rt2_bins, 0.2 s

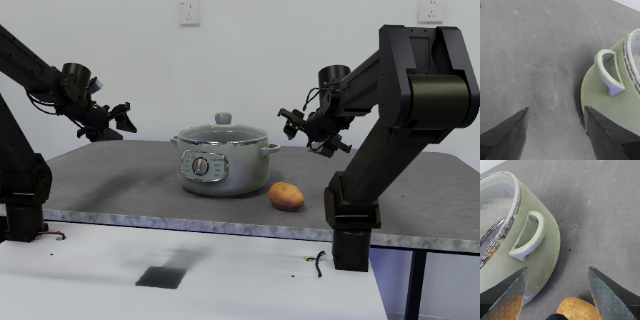R 271 -207 150, 78 38 -49, 11 -86 -50, 47. L 320 242 147, 76 -39 -52, -15 -89 44, 47. Camera -632 -220 343, 95 16 -25, 17 -99 0

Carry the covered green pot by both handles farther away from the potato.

0 136 133 131 143 149 125 155 142 118 132 111 145 117 155
